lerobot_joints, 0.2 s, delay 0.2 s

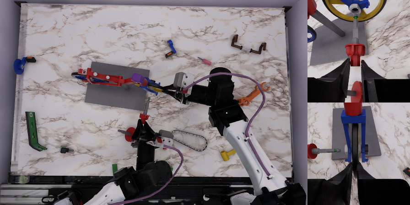R joints 16 105 69 4 -55 -29, 405 -48 150, 24 93 -29, 97 -24 2, 10. L joints -65 95 48 13 -56 -2, 290 29 110, 95 -6 -31, -20 -88 -44, 16. Camera 301 0 853, 8 -1 -100, 0 -100 1
{"right_j1.pos": 16.4, "right_j2.pos": 104.5, "right_j3.pos": 68.9, "right_j4.pos": 4.0, "right_j5.pos": -55.5, "right_j6.pos": -28.9, "right_grip.pos": 11, "left_j1.pos": -64.5, "left_j2.pos": 95.1, "left_j3.pos": 47.6, "left_j4.pos": 13.5, "left_j5.pos": -55.9, "left_j6.pos": -2.3, "left_grip.pos": 17}

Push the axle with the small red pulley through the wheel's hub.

{"right_j1.pos": 16.4, "right_j2.pos": 104.5, "right_j3.pos": 68.8, "right_j4.pos": 4.0, "right_j5.pos": -55.5, "right_j6.pos": -28.9, "right_grip.pos": 0, "left_j1.pos": -63.7, "left_j2.pos": 96.9, "left_j3.pos": 50.5, "left_j4.pos": 12.5, "left_j5.pos": -56.2, "left_j6.pos": -2.4, "left_grip.pos": 0}
